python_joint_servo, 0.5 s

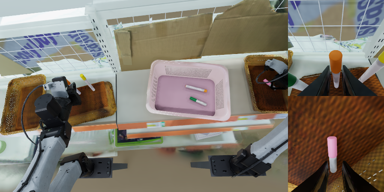R joints -36 125 96 -61 0 -72, 338 -548 25, 0 1 -100, 60 -80 -1, 27. L joints 13 56 19 16 7 3, 324 363 150, 93 8 -35, 9 -100 0, 23. Camera 10 11 760, 38 6 -92, -2 -100 -7
right.servo_j([-0.620, 2.179, 1.677, -1.072, -0.008, -1.256])
right.gripper.move(0.027)
left.servo_j([0.227, 0.969, 0.325, 0.285, 0.128, 0.050])
left.gripper.move(0.023)

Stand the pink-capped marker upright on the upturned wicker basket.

right.servo_j([-0.619, 2.178, 1.653, -1.060, -0.007, -1.256])
right.gripper.move(0.001)
left.servo_j([0.240, 0.878, 0.320, 0.188, 0.147, 0.060])
left.gripper.move(0.044)
